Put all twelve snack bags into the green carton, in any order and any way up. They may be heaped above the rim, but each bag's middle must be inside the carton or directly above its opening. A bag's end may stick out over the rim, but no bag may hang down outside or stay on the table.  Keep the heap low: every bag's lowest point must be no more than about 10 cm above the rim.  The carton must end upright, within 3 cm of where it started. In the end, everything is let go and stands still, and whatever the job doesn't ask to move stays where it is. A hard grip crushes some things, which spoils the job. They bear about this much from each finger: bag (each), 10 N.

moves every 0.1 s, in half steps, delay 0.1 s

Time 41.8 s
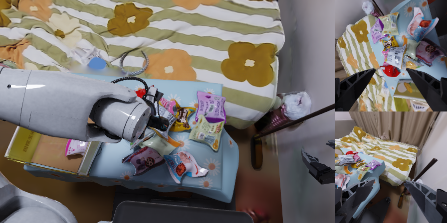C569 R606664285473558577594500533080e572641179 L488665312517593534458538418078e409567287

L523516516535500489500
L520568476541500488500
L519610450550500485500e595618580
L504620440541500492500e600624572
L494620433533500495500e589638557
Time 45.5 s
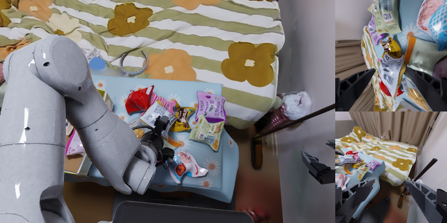C569 R606664285473558577594500533080e572641179 L495697311526570567463571440078e448589305

L502508504e516496502
L502508504e518498502
L502504504
L500504504
L502504504
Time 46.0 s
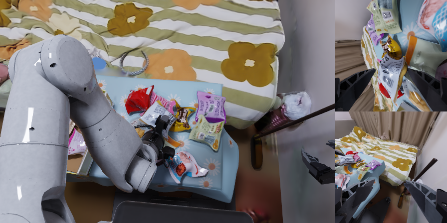C569 R606664285473558577594500533080e572641179 L496698312526570566463571440078e450589305

L502506504
L502506504
L502508502
L502508502
L502506500
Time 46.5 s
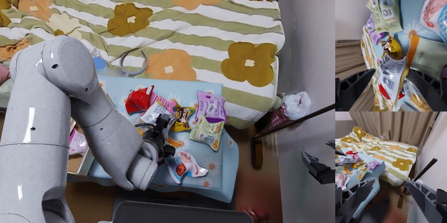C569 R606664285473558577594500533080e572641179 L496699314526570567463571440078e450589305

L502506502
L502508502
L502508504
L502508502
L502506502
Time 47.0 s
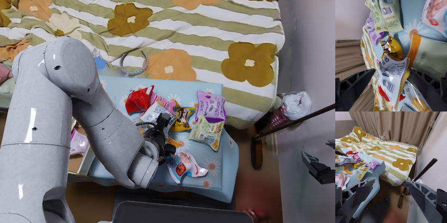C569 R606664285473558577594500533080e572641179 L497701315526570567463571440078e451589305

L502508502
L502506502
L502506502
L502506502
L502508502
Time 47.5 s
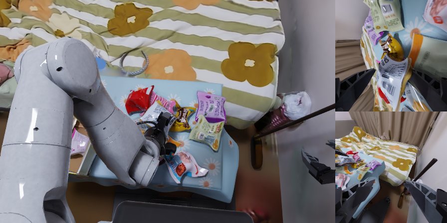C569 R606664285473558577594500533080e572641179 L497702316526570567463571440078e451590305

L502508502
L502508502
L502508502
L500506502
hold
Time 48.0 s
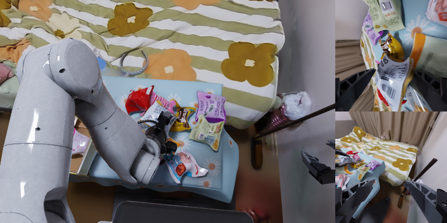C569 R606664285473558577594500533080e572641179 L497703317526570567463571440078e452591305

hold
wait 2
L500502498500498502495
L500502498500498502495
L504498498500500500493
L502498500500500500494
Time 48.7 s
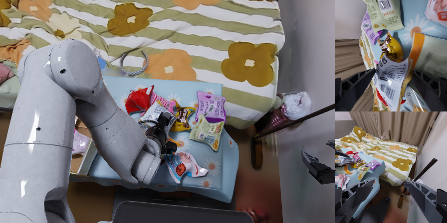C569 R606664285473558577594500533080e572641179 L497703317525571566463570439071e452591305

hold
hold
hold
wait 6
L500500500500500500495
L500500500500500500495
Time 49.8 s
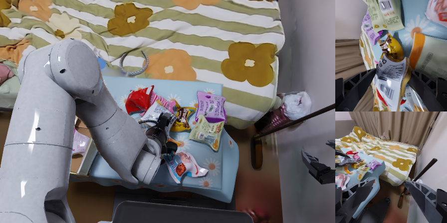C569 R606664285473558577594500533080e572641179 L497703317525571566463570439067e452591305

hold
hold
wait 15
L500500500500500500495
L500500500500500500495
L500500500500500500494
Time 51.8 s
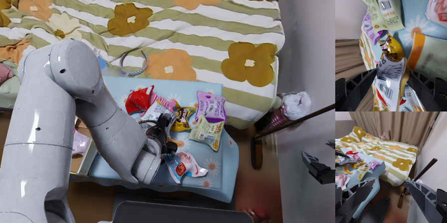C569 R606664285473558577594500533080e572641179 L497703317525571566463570439063e452591305

L500500500500500500494
L500500500500500500494
L500500500500500500494
L500500500500500500507
hold
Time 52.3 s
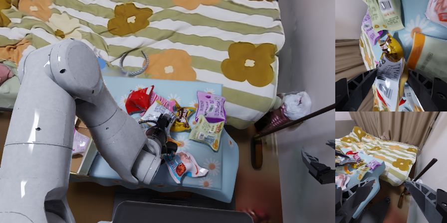C569 R606664285473558577594500533080e572641179 L497703317525571566463570439060e451589304

L498470500
L496442500
L457420504498506500500
L417412504496510502500
L382412511495510506500
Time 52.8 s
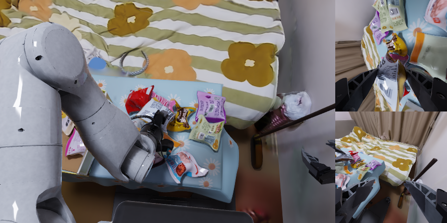C569 R606664285473558577594500533080e572641179 L487687317528573563459568439059e445570299

L376412512495512508507
L367416523497510508500
L366418531497510508500e463374408
L356436516495512508500e470406417
L348448497495516508500
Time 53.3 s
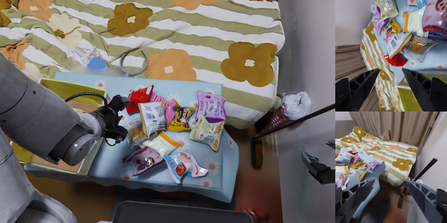C569 R606664285473558577594500533080e572641179 L460670319534576554449564443056e435544287

L338474492495518510500
L337488500495520510500
L359538502493522507500
L385580503491522507500e426580539
L438616498491518505500e429602543
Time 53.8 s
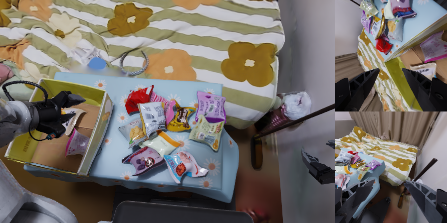C569 R606664285473558577594500533080e572641179 L426674318540582541433557452056e427545283

L478628502496512502500
L503608494496506500500
L503582494
L502540498
L500514496
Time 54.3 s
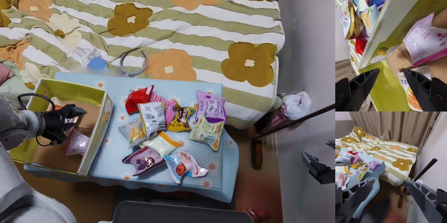C569 R606664285473558577594500533080e572641179 L423696318541583538430555454056e417564290

hold
hold
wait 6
L489474491500502500523
L478446480500504500523
L483398486498514502514
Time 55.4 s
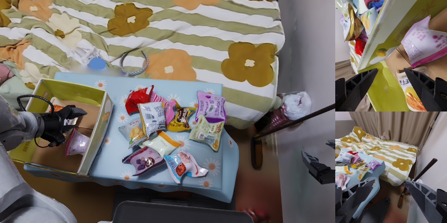C569 R606664285473558577594500533080e572641179 L421689315543583535429555456078e421558289

L494366495496524502500
L545382512496542502500
L591418515494556501500
L633464519494560495500
L644496524497556492500
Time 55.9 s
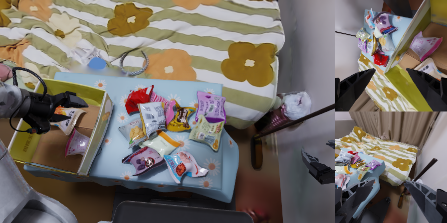C569 R606664285473558577594500533080e572641179 L437669317552584513417554484078e434546288

L651524519497548490500e541524528
L649536517497540490500e537534532
L643542514497534490500
L639546514499530490500
L590552507499518494500
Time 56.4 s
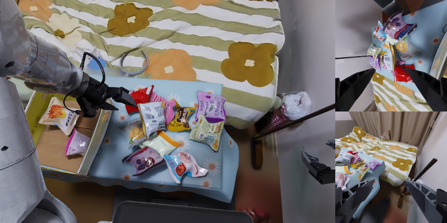C569 R606664285473558577594500533080e572641179 L476678322560579490422561513078e445554295

L544556500498510496500
L512536499
L504512498
hold
hold
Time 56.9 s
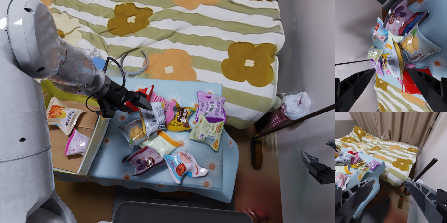C569 R606664285473558577594500533080e572641179 L479685322561578489423562514078e448562299

hold
L502518500500498502500
L506538501500498504500
L506538497
L504528496
L502514498
L502506498
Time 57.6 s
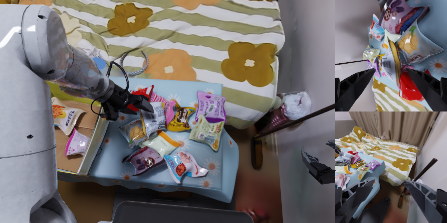C569 R606664285473558577594500533080e572641179 L480691321560579488422561514078e449565301

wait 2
L502504500
L504506498
L504506498
L506506499
L506508499
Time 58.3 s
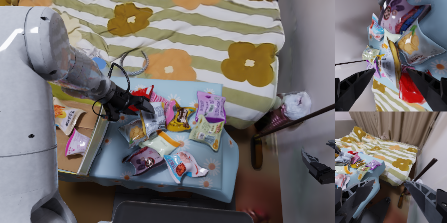C569 R606664285473558577594500533080e572641179 L481692321560579489422561514078e449566301

L506508499
L502506498
L504504498
L504506498
L506506499502500502500
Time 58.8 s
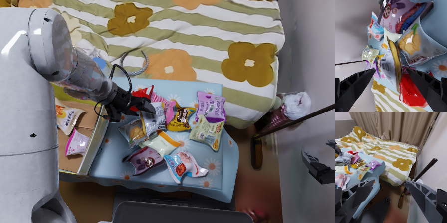C569 R606664285473558577594500533080e572641179 L482694321560579489422561514078e450567301

L504508498
L506506497
L504506496
L504504498
L504506498
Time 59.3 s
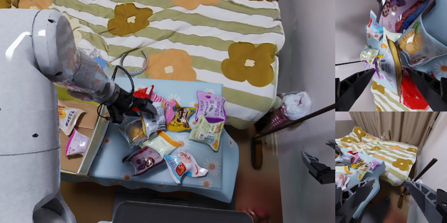C569 R606664285473558577594500533080e572641179 L483695321559580489421560514078e451568302

L506506499
L506508499
L506508499
L504508498
L504506498
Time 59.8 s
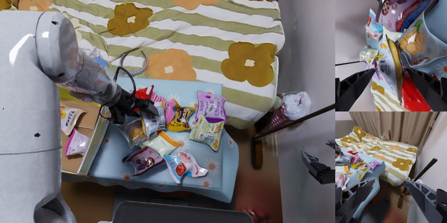C569 R606664285473558577594500533080e572641179 L484697321559580489421560514078e451569302

L504504498
L504504498
L504506498
L506508499
L506508499
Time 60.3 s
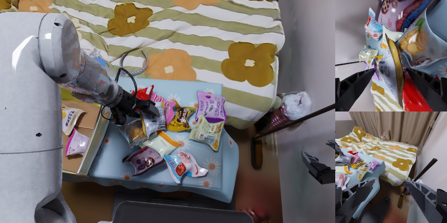C569 R606664285473558577594500533080e572641179 L485698321559580489421560514078e451570302

L506506499
L504506498
L504506498
L504506498
L504506498
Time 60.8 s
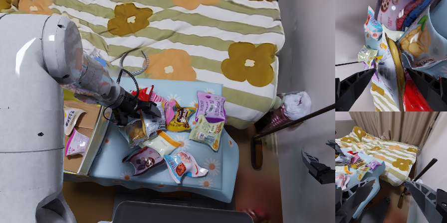C569 R606664285473558577594500533080e572641179 L486699320559580489421560514078e452572303

L504506498
L506508499
L506508499
L506508499
L504504498
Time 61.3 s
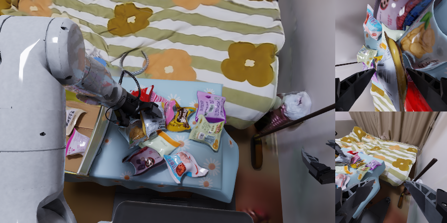C569 R606664285473558577594500533080e572641179 L487701320559580489421560514078e452573303

L504504498
L504506498
L504508496
L504508498
L506506499
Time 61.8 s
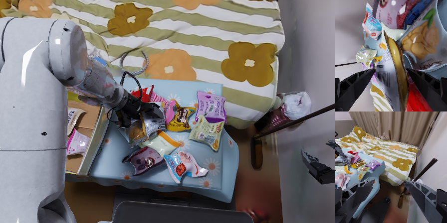C569 R606664285473558577594500533080e572641179 L488702320559580489421560514078e453574303

L506506499
L504506498
hold
hold
hold
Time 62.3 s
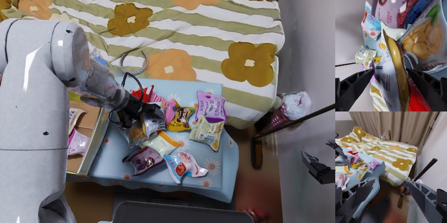C569 R606664285473558577594500533080e572641179 L489703320559580489421560514078e453575303

hold
L500500500500500500495
L500500500500500500495
L500500500500500500493
L500500500500500500493
L500500500500500500493
L500500500500498500493
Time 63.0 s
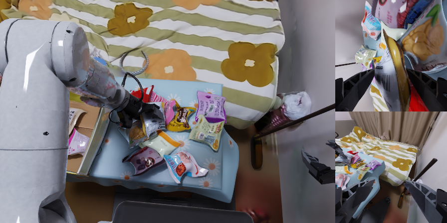C569 R606664285473558577594500533080e572641179 L489703320559580489421560514068e453575303

L500500500500498500494
hold
hold
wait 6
L500500500500500500495
L500500500500500500495
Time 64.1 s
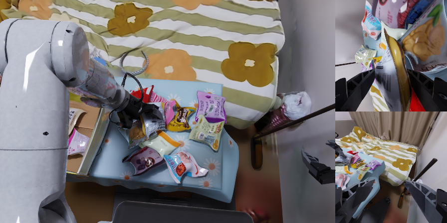C569 R606664285473558577594500533080e572641179 L489703320559580490421560514061e453574303

hold
hold
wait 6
L498470500500500500495
L498440500500500500507
L459414508500490504500
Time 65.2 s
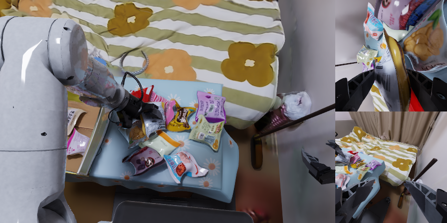C569 R606664285473558577594500533080e572641179 L489698319559580490421560513059e452569301

L423402511497482508500
L396398514497474510500
L392400516497472510500
L386406515497470510500
L384408517499468510500e454426439
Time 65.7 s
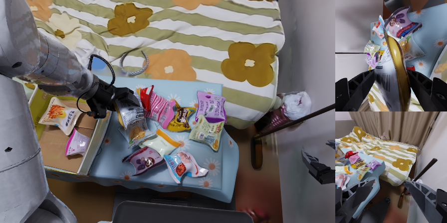C569 R606664285473558577594500533080e572641179 L465673322554584499416554494059e444549292

L372430518499460512500e449444445
L363448521501454512500
L360488517501446510500
L358518516501440508500
L397576506499448506500
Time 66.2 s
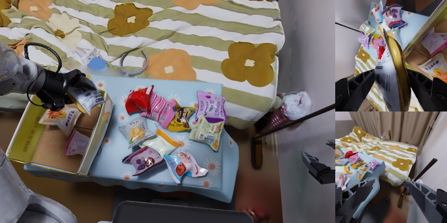C569 R606664285473558577594500533080e572641179 L429667328541588523425547454059e432545285

L438620502500456504500
L477642490498468500500e445594545
L495640489500476500500e446602537
L505608492500488498500
L507578493
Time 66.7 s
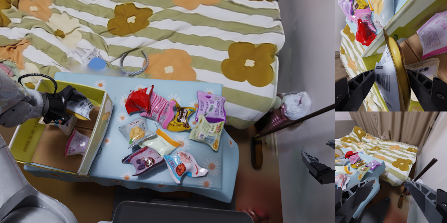C569 R606664285473558577594500533080e572641179 L423697328533588533437547438059e422560292

L502540500
L502514500
hold
hold
hold
L500500500500498500520
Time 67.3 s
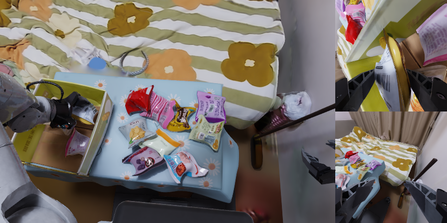C569 R606664285473558577594500533080e572641179 L424700328534588533437547438059e421566294

L500500500500498500520
L500500498500500500512
hold
hold
hold
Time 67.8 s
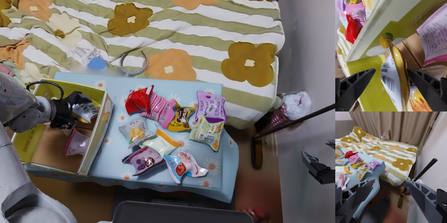C569 R606664285473558577594500533080e572641179 L424700328533588533437547438078e421566293

hold
hold
hold
L489472491
L480444480
L484404478496494502500
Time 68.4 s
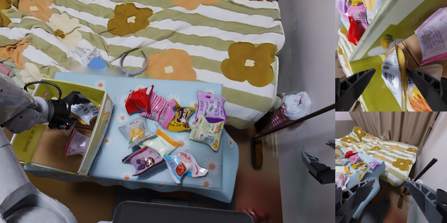C569 R606664285473558577594500533080e572641179 L422695325534588533437547438078e424559291

L496376480494488501500
L546378506492476503500
L586398526487464505500
L619436536485458505500e604430468
L586476522490472503500e562468482
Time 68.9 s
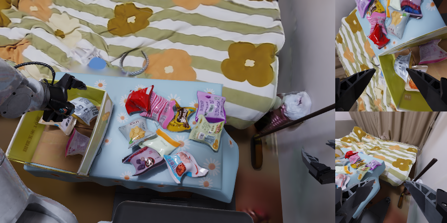C569 R606664285473558577594500533080e572641179 L434670328520593532457538418078e438539282

L595492519488472503500
L565496516489472505500
L598516524491470505500
L615540535489448509500
L628574530491460505500e551560555
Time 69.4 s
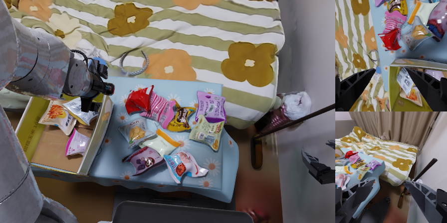C569 R606664285473558577594500533080e572641179 L458674336503596528492528404078e454540285

L610598525494470503500e534586568
L567594509494482501500
L538576504
L510542499
L504516496
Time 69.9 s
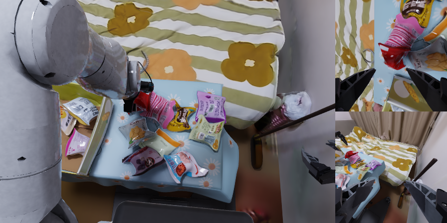C569 R606664285473558577594500533080e572641179 L469691338499597526502526403078e461552294

L504502502
hold
hold
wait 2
L502530496500498498500
L505560494
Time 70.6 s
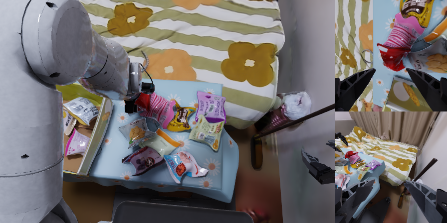C569 R606664285473558577594500533080e572641179 L470694339499596526503526404078e461557296

L504576498
L501578510
L499558512
L497538508
L500516504e489516507
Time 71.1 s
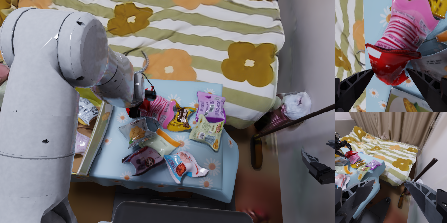C569 R606664285473558577594500533080e572641179 L471708340499597526503526403078e462568301

L498504502e490506503
hold
hold
hold
L500500500500498500495
L500500500500498500495
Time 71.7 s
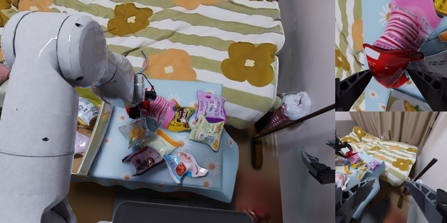C569 R606664285473558577594500533080e572641179 L470709340499597526503526403076e461569301

L500500502500500500493
L500500502500500500493
L500500500500500500495
hold
hold
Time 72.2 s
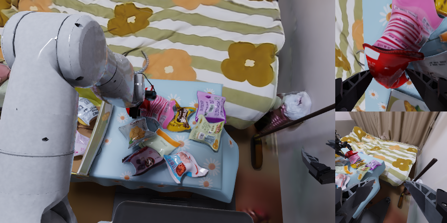C569 R606664285473558577594500533080e572641179 L470709340499597526503526403072e461569301

hold
L500500498500500500507
L500500498
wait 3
L498470498
L499440494500498500500
L481398486498488500500
